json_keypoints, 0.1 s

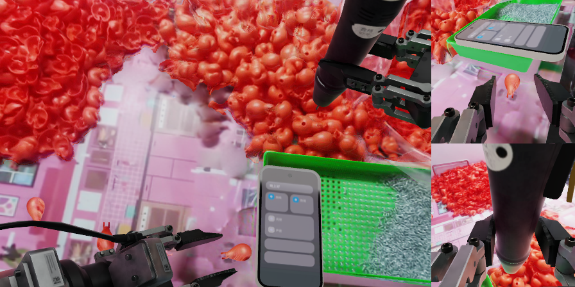R 646 -75 216, 39 84 -37, 90 -43 0, 38. L 473 2 44, 45 -79 -42, -87 -50 0, 38. Camera 291 49 704, 43 -3 -90, 13 -99 10
{"right": {"points": [599.0, -175.7, 260.6, 620.3, -62.6, 216.2, 672.4, -87.1, 216.0]}, "left": {"points": [419.0, 96.5, 94.3, 448.0, -12.3, 43.6, 498.5, 16.6, 43.9]}}

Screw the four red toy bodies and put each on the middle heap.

{"right": {"points": [599.0, -176.0, 260.4, 637.4, -70.8, 216.1, 655.5, -79.3, 216.0]}, "left": {"points": [426.9, 80.6, 77.2, 455.9, -28.2, 26.7, 506.0, 0.4, 26.8]}}
